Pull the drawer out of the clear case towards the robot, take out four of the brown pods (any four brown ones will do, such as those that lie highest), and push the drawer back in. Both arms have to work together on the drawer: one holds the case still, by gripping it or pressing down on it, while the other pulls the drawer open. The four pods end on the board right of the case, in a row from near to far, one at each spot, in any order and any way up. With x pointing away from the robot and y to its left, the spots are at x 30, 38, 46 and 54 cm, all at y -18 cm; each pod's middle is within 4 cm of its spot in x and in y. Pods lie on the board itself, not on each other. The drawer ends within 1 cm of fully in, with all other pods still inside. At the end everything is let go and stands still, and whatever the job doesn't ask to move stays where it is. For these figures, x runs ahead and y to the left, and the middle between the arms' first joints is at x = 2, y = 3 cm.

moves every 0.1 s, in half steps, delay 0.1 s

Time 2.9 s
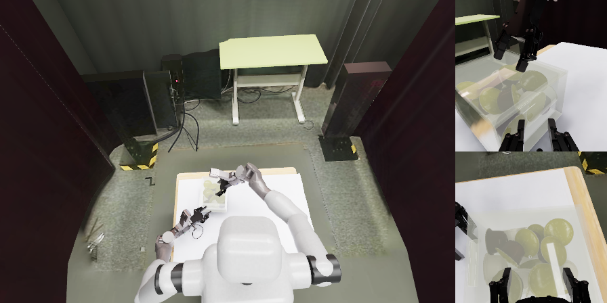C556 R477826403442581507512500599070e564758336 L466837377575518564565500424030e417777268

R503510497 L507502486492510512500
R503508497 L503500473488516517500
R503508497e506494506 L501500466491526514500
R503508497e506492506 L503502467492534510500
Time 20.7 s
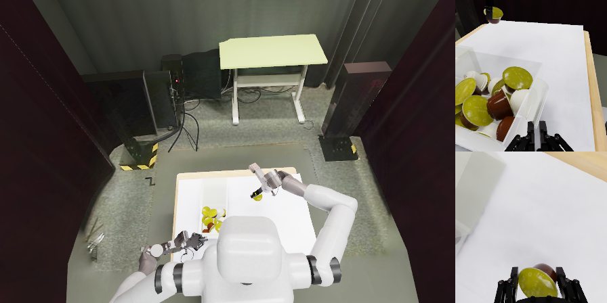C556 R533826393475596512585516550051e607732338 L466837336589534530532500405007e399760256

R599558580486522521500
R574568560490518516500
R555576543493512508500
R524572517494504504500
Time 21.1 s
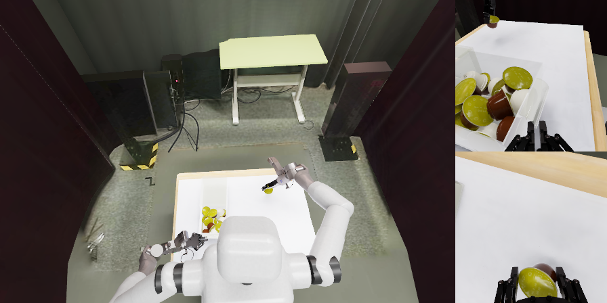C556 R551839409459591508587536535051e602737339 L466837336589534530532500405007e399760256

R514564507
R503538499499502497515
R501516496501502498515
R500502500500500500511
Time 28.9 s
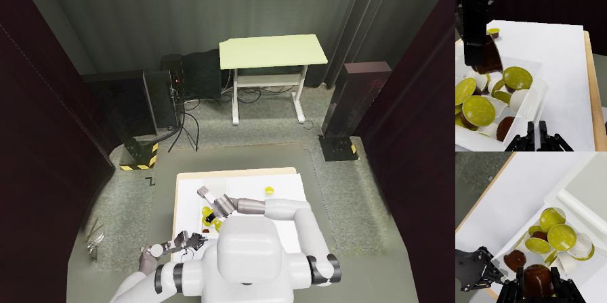C556 R472816357468594511572516567037e572752340 L466837336589534530532500405007e399760256

R600498525499498496500
R620498532499498496500
R637500533500500494500
R640500537500500494500
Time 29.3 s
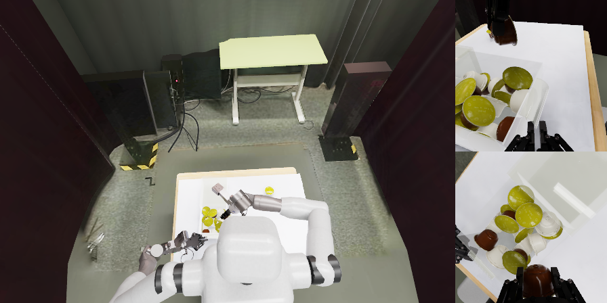C556 R493816361471595510571515569037e589749338 L466837336589534530532500405007e399760256

R640502537500500494500e602452470
R636516548498500493500e584452472
R634530554499498491500
R626546564498500489500
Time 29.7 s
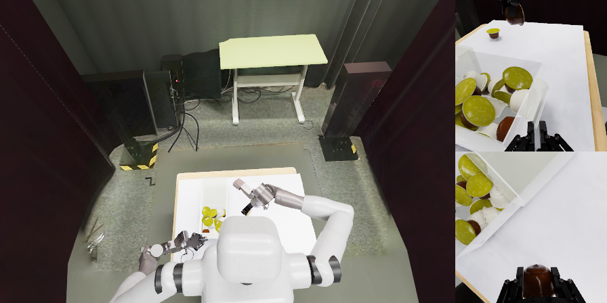C556 R520819369474596508570513570037e608741333 L466837336589534530532500405007e399760256

R617558565498500489500
R611564569498498489500
R610566568498498489500e495466520
R586570556500500489500e483478524
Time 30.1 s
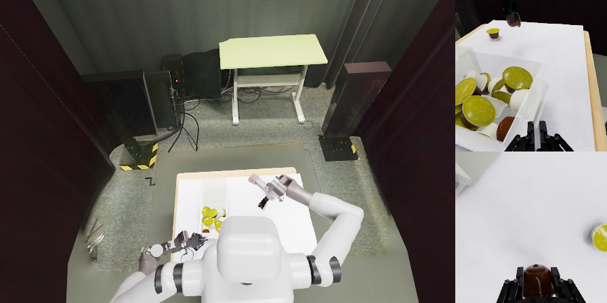C556 R543831382481598506569509572037e612737331 L466837336589534530532500405007e399760256

R564574542499500491500
R529572519
R514566507
R501538496499498497525
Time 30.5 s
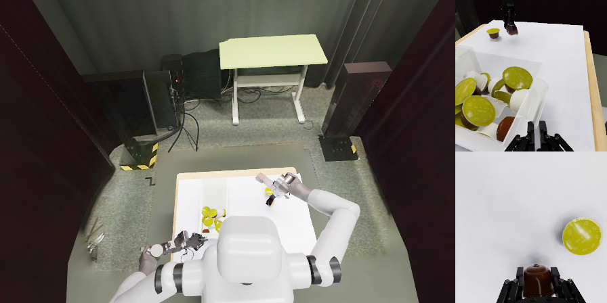C556 R554844390485599506569507572037e609736334 L466837336589534530532500405007e399760256

R502514494499500497525
R500502500500500500517
hold
hold
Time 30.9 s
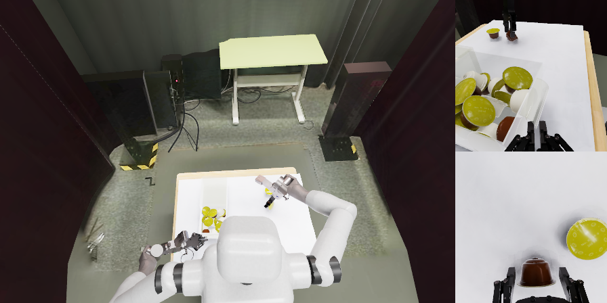C556 R554848390486599505569507572060e607738335 L466837336589534530532500405007e399760256

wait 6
R503478499
R505454498
R485430495504506501500
R465420490508510503500
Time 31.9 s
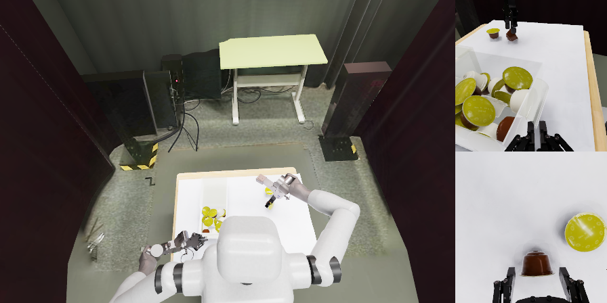C556 R555842389486599505570506571060e609737334 L466837336589534530532500405007e399760256

R420436474511516504500
R390458463514524503500
R368470447511522504500
R362468447513524507500
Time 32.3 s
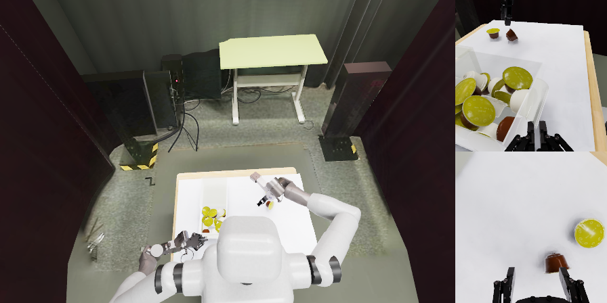C556 R540831385488598516580500560060e609740332 L466837336589534530532500405007e399760256

R359472450511520506505e433542523
R364480454509516505505e418536528
R367488462508512503500
R368494460506508502500
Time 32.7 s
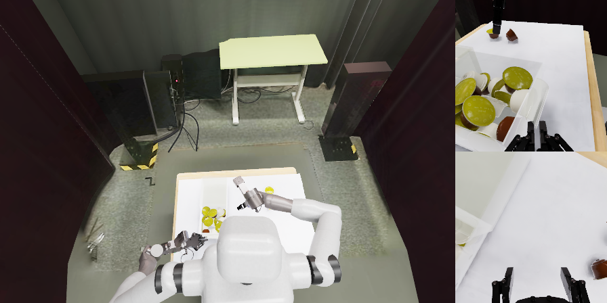C556 R514826377489596527589497546065e595749335 L466837336589534530532500405007e399760256

R367498464506508502500
R368500466504508501500
R381500471502506501500e388502511
R395498473504506501500e399490509
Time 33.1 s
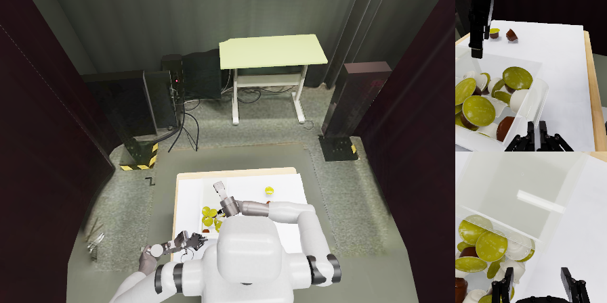C556 R488826370490595531592497540065e573755338 L466837336589534530532500405007e399760256

R424496486504504499500
R439496487502502501500
R472498496
R491500497e489488507
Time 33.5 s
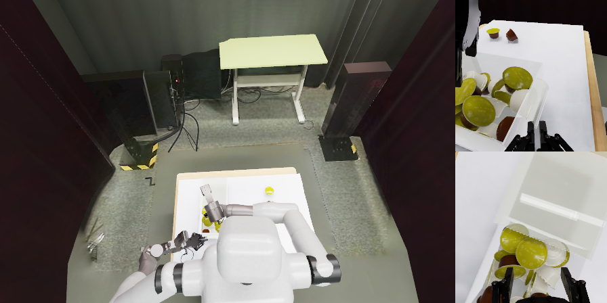C556 R473825367491594533593497537065e558754339 L466837336589534530532500405007e399760256

Re499488508
R501498504
hold
hold
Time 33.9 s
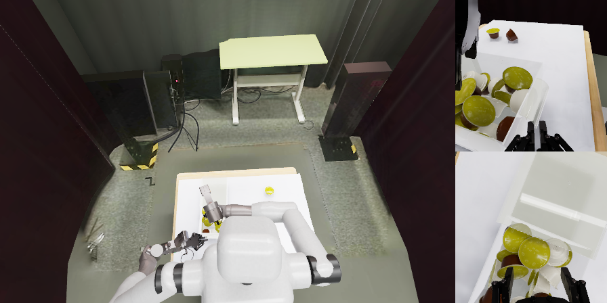C556 R473826367491594533593496537065e557753339 L466837336589534530532500405007e399760256

hold
R500496500492512504500
R501496498487524508500
R501498498481534510500
R499500496475538510500e497488508
R499504497475540510495e497486509
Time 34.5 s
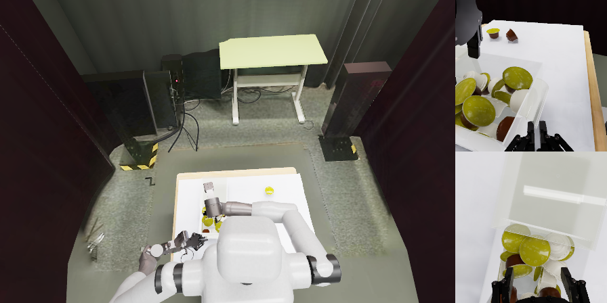C556 R472825366491597523598505518065e557754338 L466837336589534530532500405007e399760256

R499502508480538510495
R499524504485526507500
R496544505492512504500
R496546501
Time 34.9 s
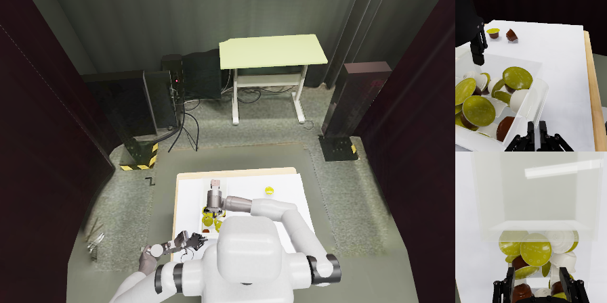C556 R472828367488598513599512495061e556753339 L466837336589534530532500405007e399760256

R498540499
R498534499
R498530499
R497528501
